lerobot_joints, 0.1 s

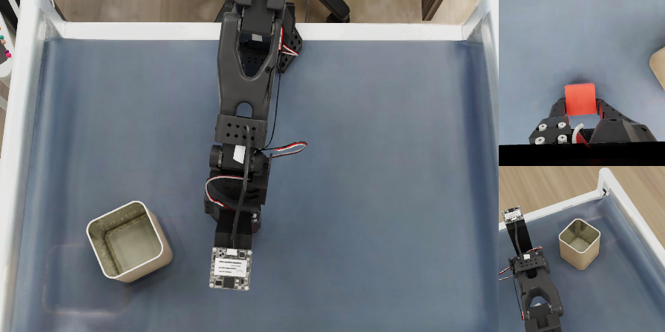R joints 4 12 11 51 95, 250 -13 24, 28 -2 -96, -3 -100 2, 28. Camera 361 11 713, -26 -2 -96, -8 100 0
{"j1.pos": 4.2, "j2.pos": 11.7, "j3.pos": 10.6, "j4.pos": 51.2, "j5.pos": 95.3, "grip.pos": 24}

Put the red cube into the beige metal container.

{"j1.pos": 4.2, "j2.pos": 11.8, "j3.pos": 10.6, "j4.pos": 51.1, "j5.pos": 95.3, "grip.pos": 0}
